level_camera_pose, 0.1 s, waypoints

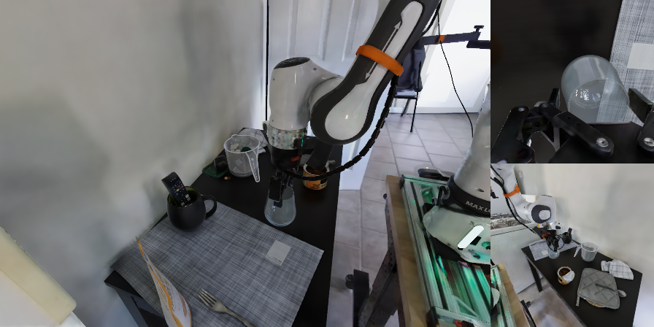R 90 436 493, 1 100 -1, -47 0 -88, 81. Camera 530, -2 55 83, 100 4 0
R522609373501600499453500412081

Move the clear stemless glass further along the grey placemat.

R521610373501600500452500412041
